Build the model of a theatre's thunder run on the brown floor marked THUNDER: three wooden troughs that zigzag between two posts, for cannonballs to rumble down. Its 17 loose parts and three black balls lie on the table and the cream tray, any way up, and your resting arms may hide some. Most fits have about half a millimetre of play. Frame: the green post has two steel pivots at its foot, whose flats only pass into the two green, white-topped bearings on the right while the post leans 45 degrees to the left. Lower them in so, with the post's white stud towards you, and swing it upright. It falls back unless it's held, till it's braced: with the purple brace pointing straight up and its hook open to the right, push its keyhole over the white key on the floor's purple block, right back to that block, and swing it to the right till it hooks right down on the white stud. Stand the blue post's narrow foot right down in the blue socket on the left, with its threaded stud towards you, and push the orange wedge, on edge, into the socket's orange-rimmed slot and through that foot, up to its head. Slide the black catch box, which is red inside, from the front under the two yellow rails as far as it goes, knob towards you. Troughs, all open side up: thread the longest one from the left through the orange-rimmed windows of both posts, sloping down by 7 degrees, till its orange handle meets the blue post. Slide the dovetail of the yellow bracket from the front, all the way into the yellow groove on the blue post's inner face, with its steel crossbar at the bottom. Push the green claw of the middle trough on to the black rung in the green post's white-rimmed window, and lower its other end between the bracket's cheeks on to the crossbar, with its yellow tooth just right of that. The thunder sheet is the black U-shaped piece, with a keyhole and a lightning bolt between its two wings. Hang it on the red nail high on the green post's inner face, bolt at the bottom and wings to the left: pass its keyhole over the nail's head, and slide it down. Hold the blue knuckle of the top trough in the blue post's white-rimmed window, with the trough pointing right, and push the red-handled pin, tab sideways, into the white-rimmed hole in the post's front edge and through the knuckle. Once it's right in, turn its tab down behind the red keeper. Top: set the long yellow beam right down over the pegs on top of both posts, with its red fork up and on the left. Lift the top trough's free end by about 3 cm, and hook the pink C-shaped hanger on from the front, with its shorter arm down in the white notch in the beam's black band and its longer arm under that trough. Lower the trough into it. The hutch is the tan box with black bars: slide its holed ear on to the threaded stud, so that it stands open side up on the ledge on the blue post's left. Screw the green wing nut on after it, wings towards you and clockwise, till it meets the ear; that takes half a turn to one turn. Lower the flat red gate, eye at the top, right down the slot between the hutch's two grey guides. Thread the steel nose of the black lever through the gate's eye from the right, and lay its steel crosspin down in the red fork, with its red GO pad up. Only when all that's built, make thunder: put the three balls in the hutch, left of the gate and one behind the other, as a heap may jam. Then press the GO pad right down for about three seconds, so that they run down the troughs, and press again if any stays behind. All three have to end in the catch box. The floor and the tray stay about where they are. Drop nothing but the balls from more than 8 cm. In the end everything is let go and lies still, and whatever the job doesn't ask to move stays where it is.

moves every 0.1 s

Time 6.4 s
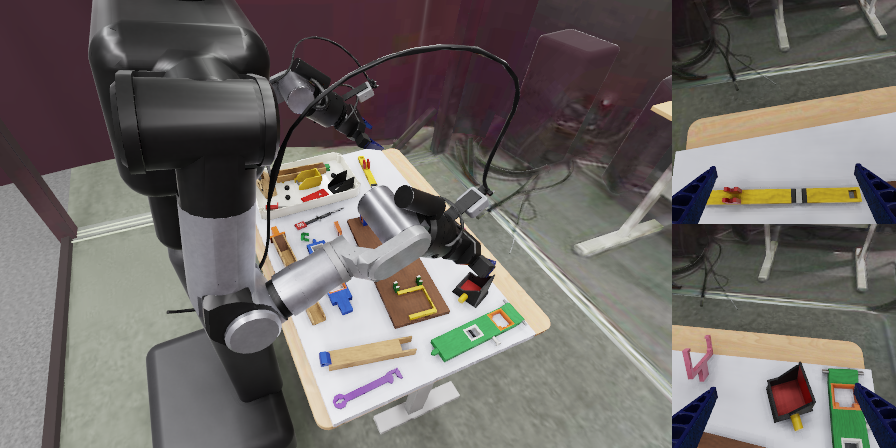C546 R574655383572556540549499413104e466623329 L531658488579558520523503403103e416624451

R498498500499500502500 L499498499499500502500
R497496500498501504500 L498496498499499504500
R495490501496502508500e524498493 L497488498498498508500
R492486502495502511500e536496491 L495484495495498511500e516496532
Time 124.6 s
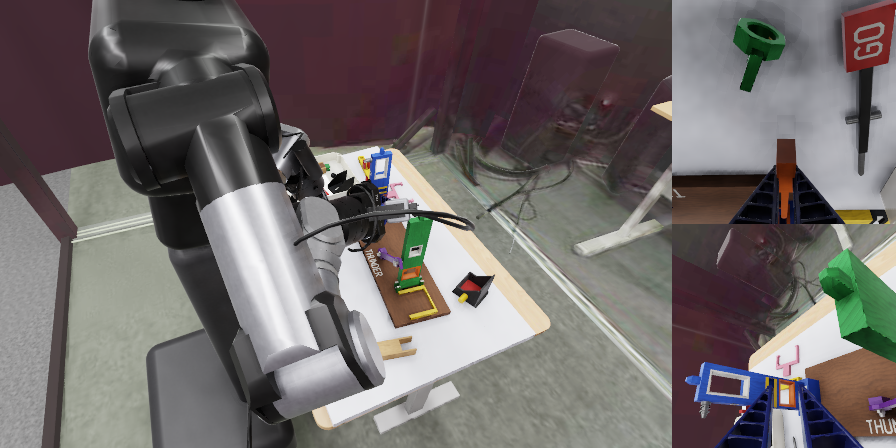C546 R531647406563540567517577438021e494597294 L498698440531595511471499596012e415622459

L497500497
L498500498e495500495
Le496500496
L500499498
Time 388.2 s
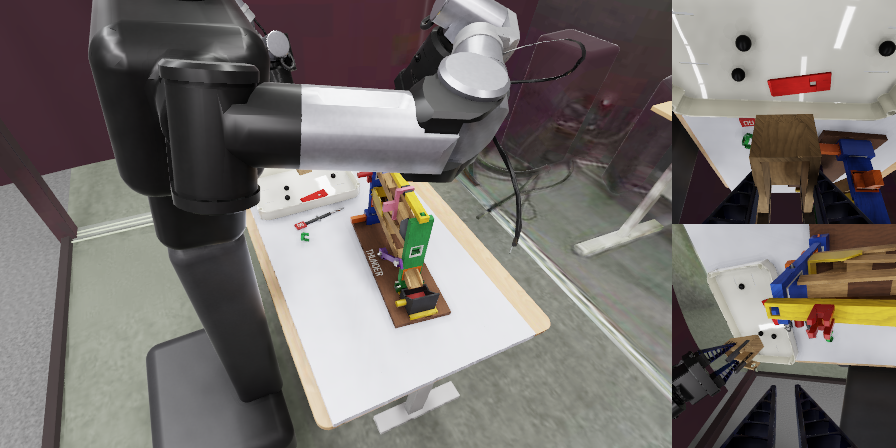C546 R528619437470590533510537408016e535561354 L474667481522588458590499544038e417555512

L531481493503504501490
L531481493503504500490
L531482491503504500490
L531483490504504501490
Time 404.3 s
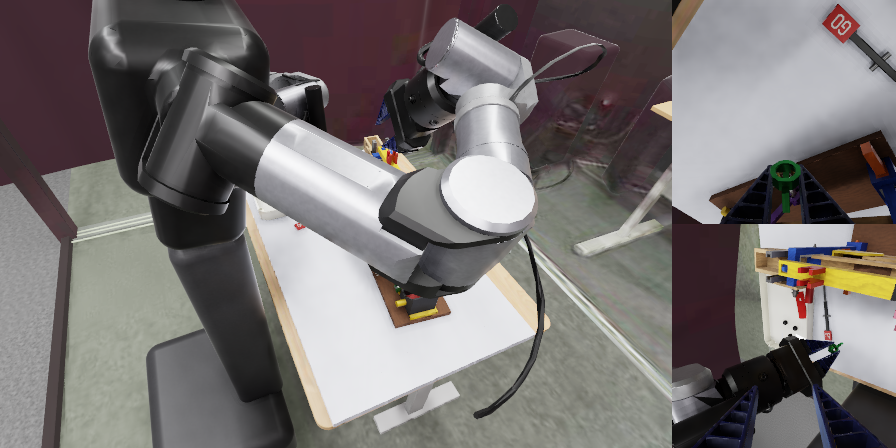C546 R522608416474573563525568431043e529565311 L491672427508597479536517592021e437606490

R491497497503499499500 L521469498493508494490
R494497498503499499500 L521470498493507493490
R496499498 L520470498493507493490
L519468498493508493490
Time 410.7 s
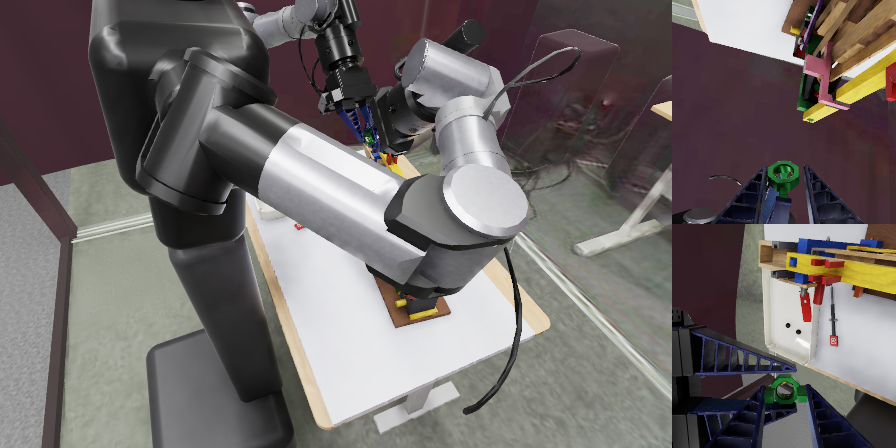C546 R517614422475572564528569433031e529569315 L517616421528568432582519553029e442591501

L496492508
L495487513
L493484515
R499505499499500499490 L494485514
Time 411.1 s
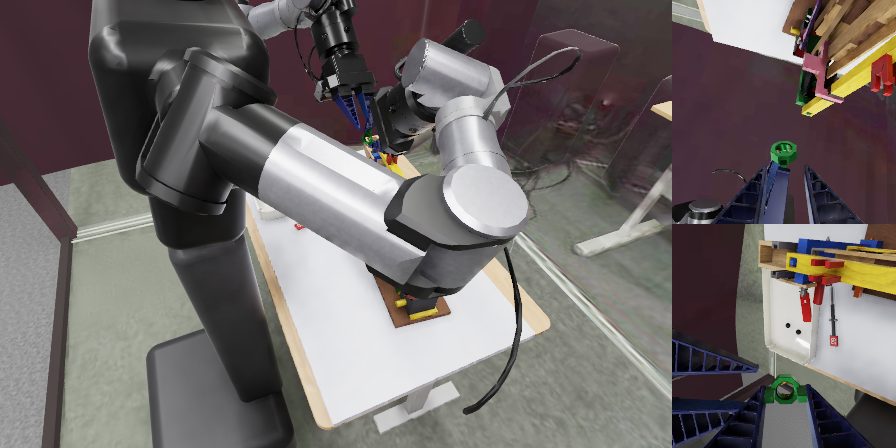C546 R517615422476573564528569433031e529569315 L515611426528568432582520553029e440588503

R497511497497501498490 L495488511
R491523493494502497490 L498494505
R488531492492502495490 L499498501
R489524493494501496490
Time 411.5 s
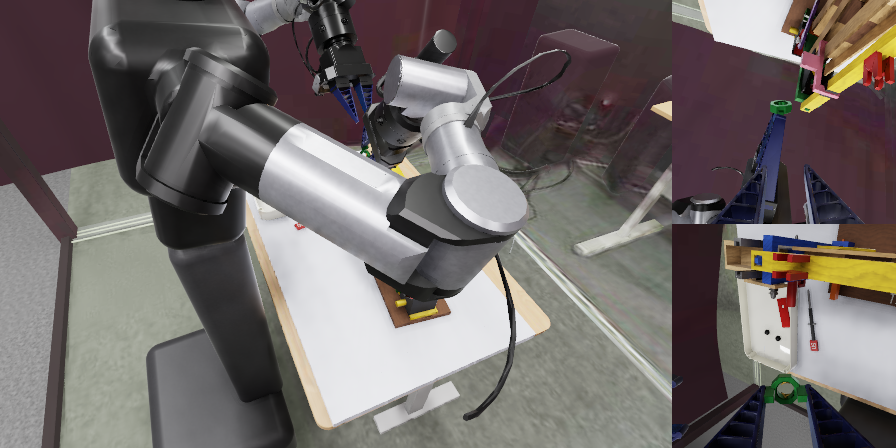C546 R515624420482579559529561426031e529570315 L514608428528568433582519553029e439586504

R487523495495501497490
R488529495494502496490
R484532494493502496490
R484533494492502496490
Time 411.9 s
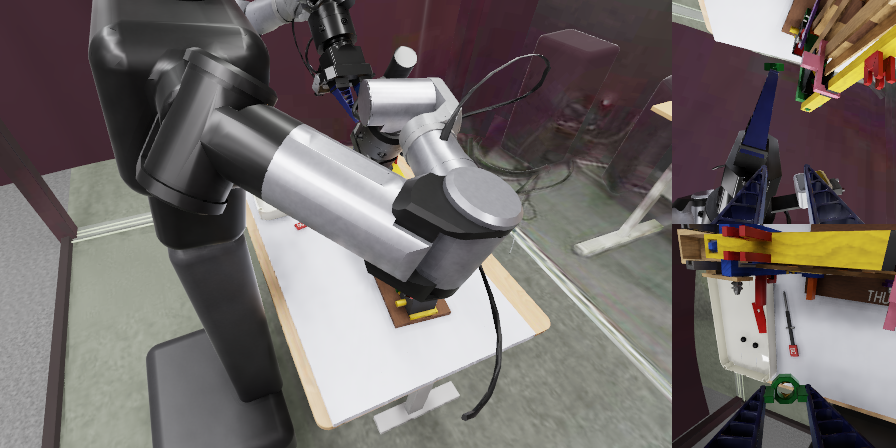C546 R512635418490585552529552420031e529574318 L514608428528568432582519553029e439586504

R482534495492501496490
R483533496493501496490e496524515
R484533496493502496490e494526515
R483534496493503497490
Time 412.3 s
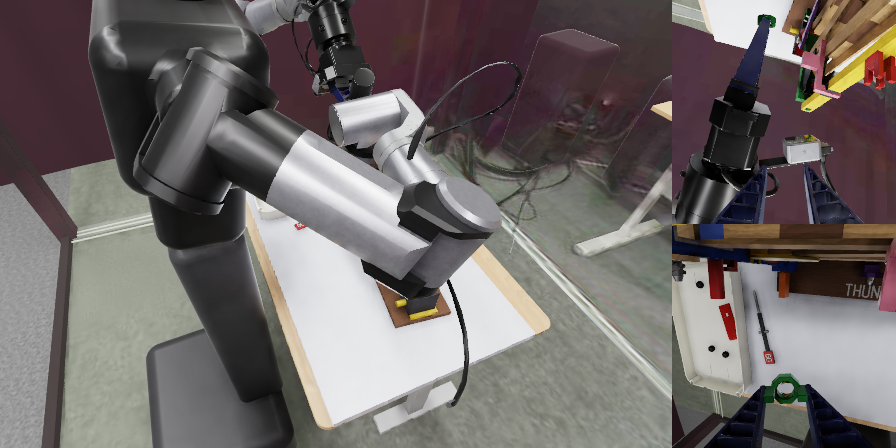C546 R507649417497590543529542414031e528583325 L514608428528568432582519553029e439586504

R483533496493502497490
R485534496493502496490
R486535497493502496490
R486534496493502496490
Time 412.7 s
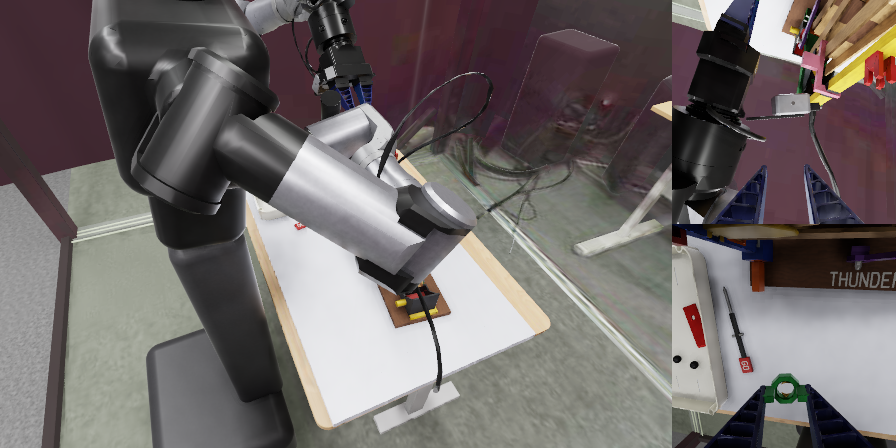C546 R501662416505594534528532409031e525591333 L514608428528568432582519553029e439586504

R488534496493503496490
R488536495492503496490e483526518
R489535495492503496490e481525517
R490535494492503495490
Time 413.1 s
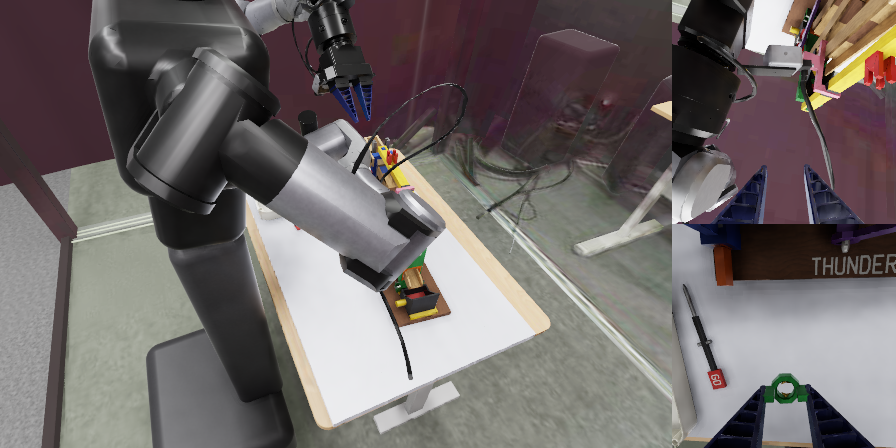C546 R498676415513596524526521406031e519600340 L514608428528568432582519553029e439586504

R494536493492503494490
R494534493492503495490
R497521495495502497490
R499517495496501498490
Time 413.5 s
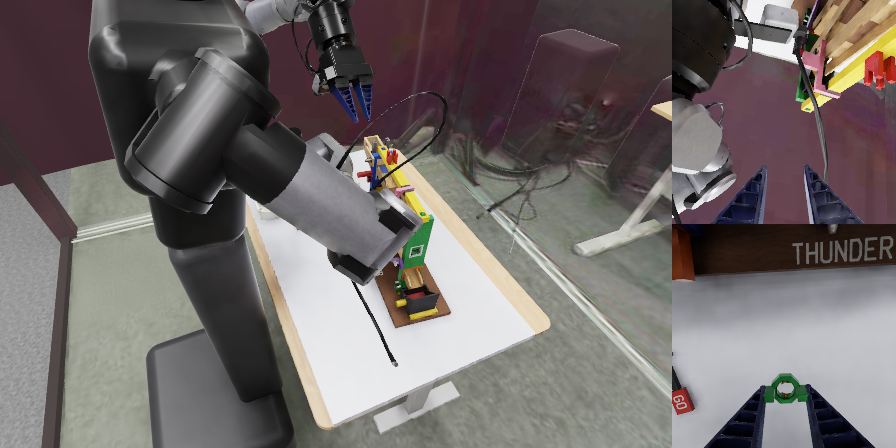C546 R496687414519597515523511403031e514605347 L514608428528568432582519553029e439586504

R501518495495502497490
R499518495495502497490
R499514496496501498490
R500511496497501498490
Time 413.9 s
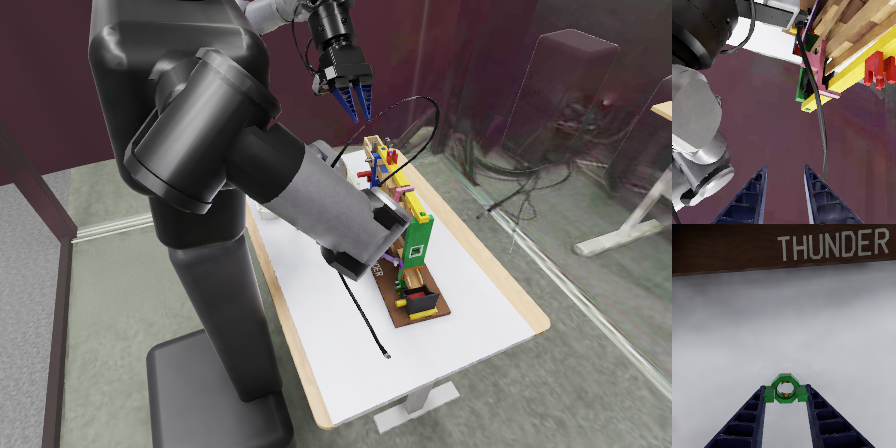C546 R496693412523597509521504402031e511608350 L514608428528568432582519553029e439586504

R500509497498501498490e492506502
R500508497498501499490e492506501
R500507497498501499490
R501506498
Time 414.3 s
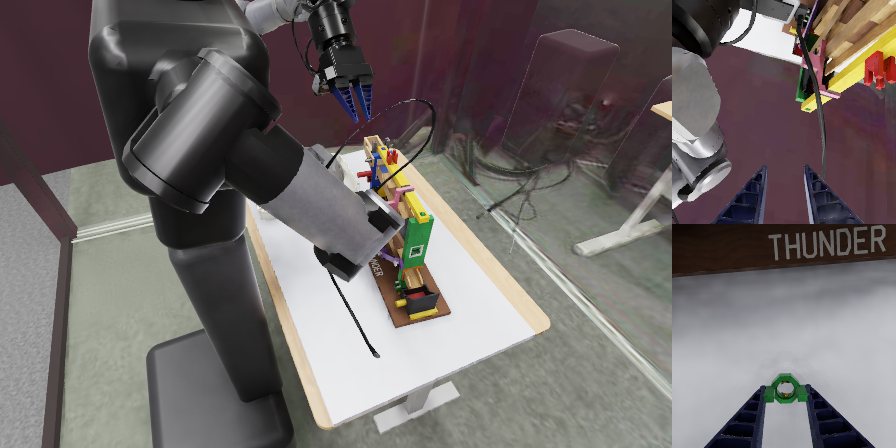C546 R497696411525597507520502402031e508609351 L514608428528568432582519553029e439586504

R500507497498501499490
R500506498
R499503499
hold
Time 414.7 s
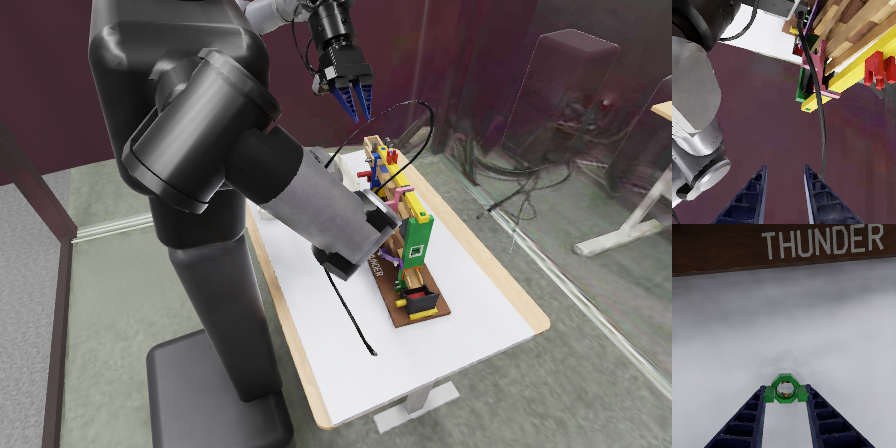C546 R497697411526596505519500402031e507610352 L514608428528568432582519553029e439586504

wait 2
R499502500
R499504500
R500506500
R500507499
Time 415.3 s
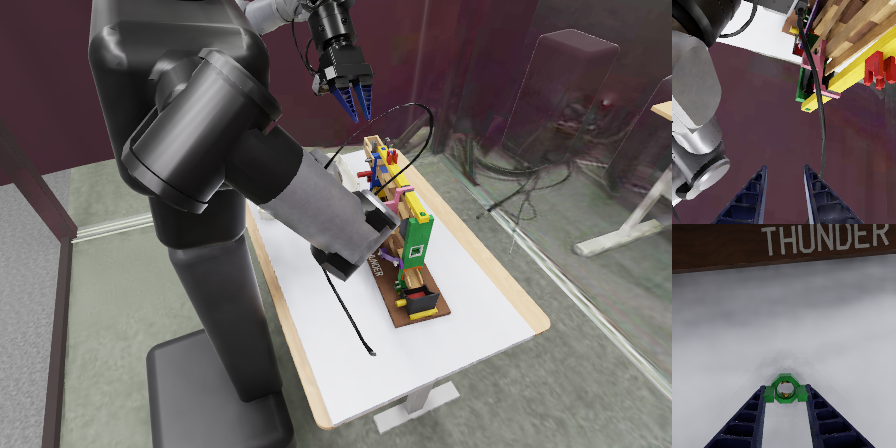C546 R497699411526596505519500402031e507610352 L514608428528568432582519553029e439586504

R500505499
R499505499
R499506500
R500506500499499499490
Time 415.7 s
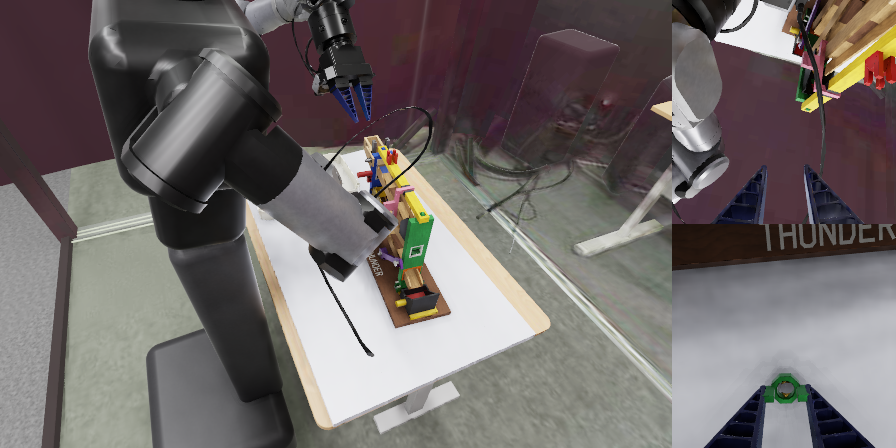C546 R497701411526596505519500402031e506611352 L514608428528568432582519553029e439586504

R500504500
R500503500
R500503499
R500503499
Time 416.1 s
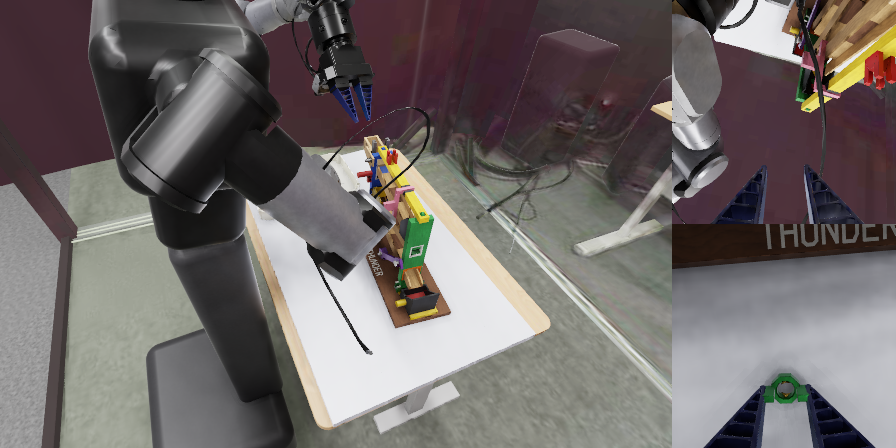C546 R497702411527596504519499402031e505611353 L514608428528568432582519553029e439586504

hold
hold
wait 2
R500500500500500500514
R500500500500500500508
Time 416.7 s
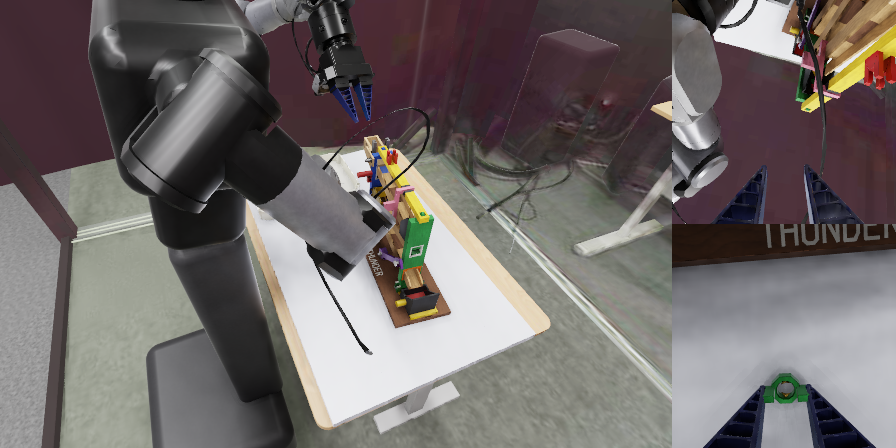C546 R497703411527596504520499402036e505611353 L514608428528568432582519553029e439586504

R500500500500500500506
hold
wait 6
R498495499
R497489499
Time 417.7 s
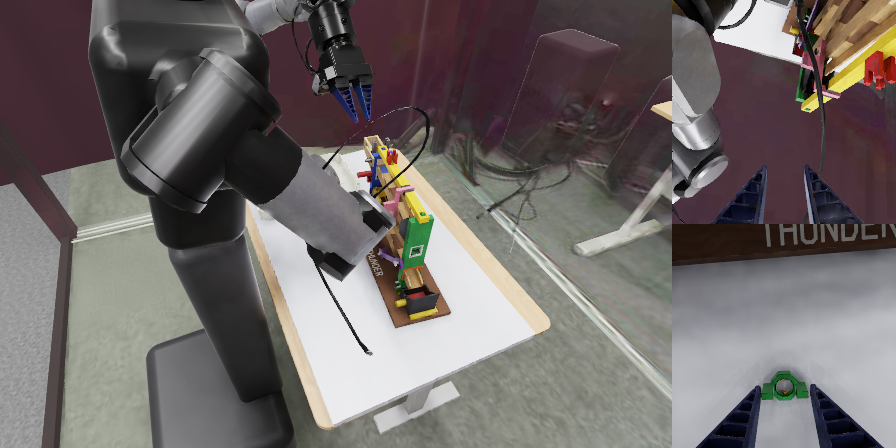C546 R496701410527596504520499402039e506611353 L514608428528568432582519553029e439586504

R496483500
R496479501
R496481501
R497484501
